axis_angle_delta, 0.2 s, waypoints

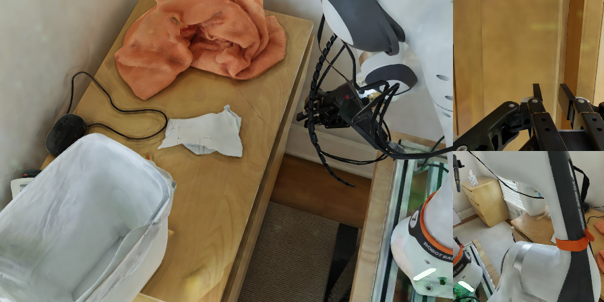R 302 -257 -23, 66 16 -73, 74 1 67, 25. Camera 275 439 991, 15 -47 -87, -95 -31 0

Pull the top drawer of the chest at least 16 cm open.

position: 0.4 -0.5 -0.1; rotation: -0.50 -0.81 -0.31 1.3; gripper: 2.4
